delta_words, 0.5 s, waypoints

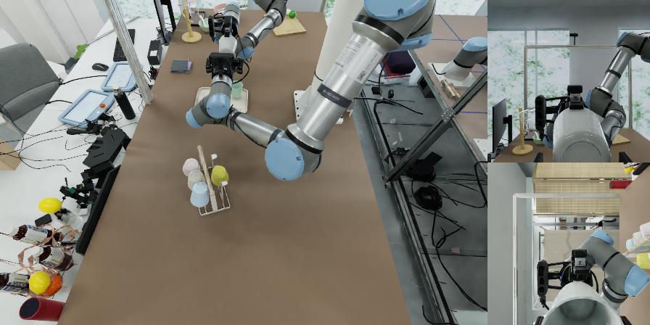R -65 573 988, -4 1 -100, 1 100 1, 77. L -66 579 929, 5 0 100, 100 0 -5, 83. Camera 1013, 0 82 57, 100 -1 0

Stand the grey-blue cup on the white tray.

R right 4 down 68 away 21 tipaway 18 cw 7 close 40 L left 2 near 61 tipaway 0 close 1
